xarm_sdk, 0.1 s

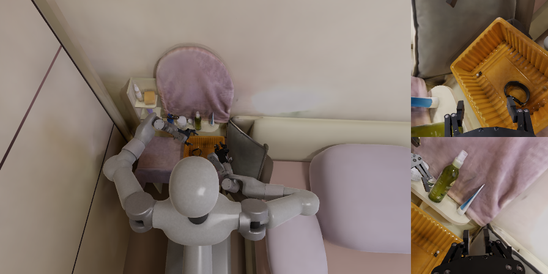R 433 -95 229, 96 25 -15, 28 -73 62, 21. L 503 64 160, -2 -77 -63, -75 43 -50, 66. Camera -139 -28 1381, 47 1 -88, 5 -100 1
right.set_servo_cartesian([432.5, -95.5, 229.0, 103.3, -50.5, 94.0])
right.set_gripper_position(257)
left.set_servo_cartesian([503.4, 63.6, 159.8, -141.6, -36.3, -144.5])
left.set_gripper_position(789)

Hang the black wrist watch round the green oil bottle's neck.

right.set_servo_cartesian([432.5, -95.5, 228.9, 103.2, -50.4, 94.1])
right.set_gripper_position(260)
left.set_servo_cartesian([496.6, 57.9, 147.7, -149.8, -27.2, -150.3])
left.set_gripper_position(846)
